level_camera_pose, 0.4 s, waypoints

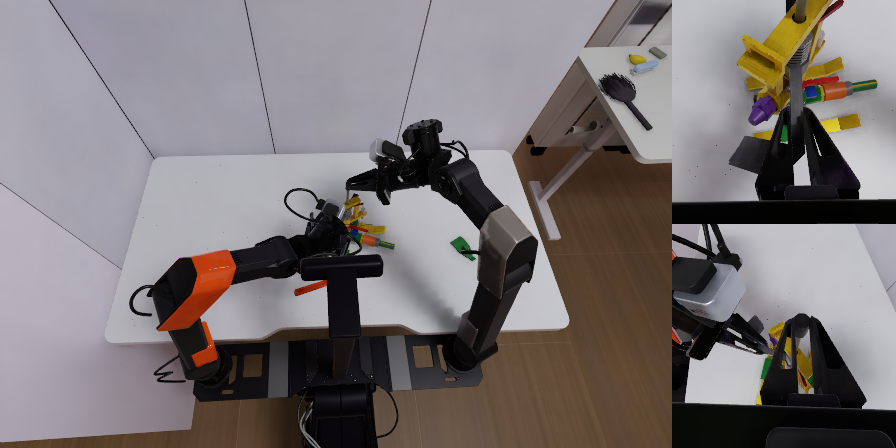R 43 643 463, -90 41 10, 11 1 99, 12. L 11 765 414, 34 62 71, 90 0 -43, 10. Camera 921, 1 87 49, 100 -1 0
R511661366410541510511501599012 L503691354534562571590500457010

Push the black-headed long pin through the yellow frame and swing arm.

R511664366410542510511500599000 L503691354533562571590500457000
